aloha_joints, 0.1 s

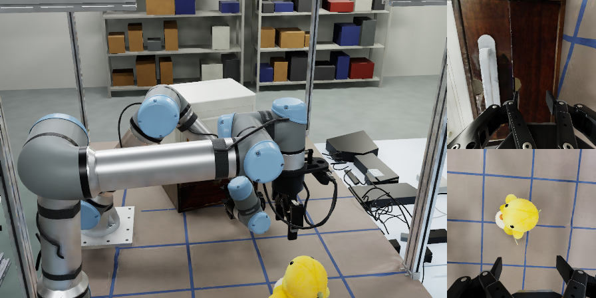R joints 93 -85 83 -90 -91 -2, 535 -220 344, 1 -2 -100, 7 -100 2, 87. L joints -97 -127 -100 -108 156 -69, 471 425 82, -25 95 -17, 5 -17 -99, 49. Camera 256 -1149 988, 12 90 -41, 99 -13 0
[-1.685, -2.223, -1.753, -1.889, 2.715, -1.213, 0.56, 1.623, -1.491, 1.442, -1.568, -1.589, -0.029, 0.99]

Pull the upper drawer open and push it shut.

[-1.685, -2.201, -1.758, -1.872, 2.706, -1.182, 0.57, 1.623, -1.491, 1.442, -1.568, -1.589, -0.029, 1.00]
